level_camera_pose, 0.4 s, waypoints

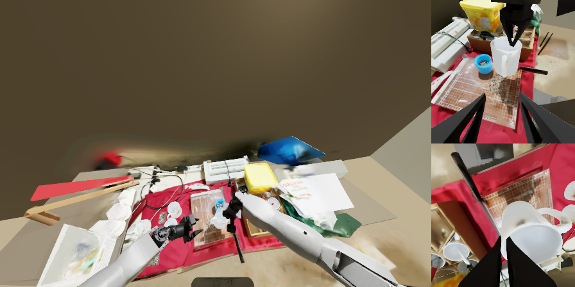R 78 826 263, -16 99 -6, -98 -15 16, 8. L -90 807 215, 75 55 36, 44 -1 -90, 55. Base. Camera 1031, 0 67 74, 100 0 0
R520706316484599494402485516008 L478702304575555536544499410055 B500500500

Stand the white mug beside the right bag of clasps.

R520707316484599494402486516000 L488704307578553532538499408057
